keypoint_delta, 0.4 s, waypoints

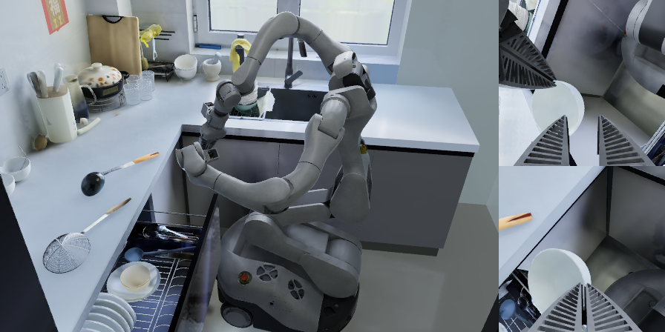R -191 1047 1633, -34 91 23, 83 18 52, 2. L -215 1058 1530, -7 67 74, 35 71 -61, 41. Base. Camera 1109, 0 56 83, 100 0 0

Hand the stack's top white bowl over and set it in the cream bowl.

R500500500504501504497499499 L486510527507507491510502501 B500500499
